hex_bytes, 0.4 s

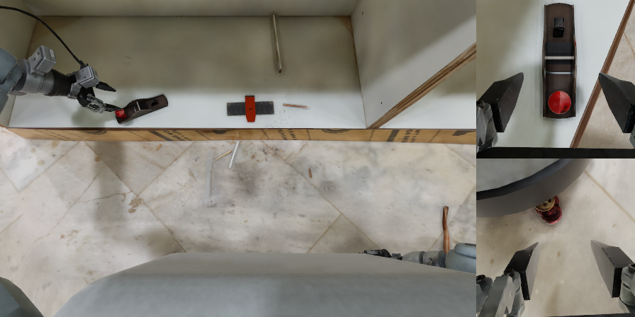R 358 852 -109, -55 83 -9, -15 1 99, 49. L -382 715 394, 49 85 21, 40 0 -92, 69. Camera 927, 0 96 27, 100 0 0

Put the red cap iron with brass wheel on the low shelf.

84D7A49E59F190755880D8008008008008008004ED
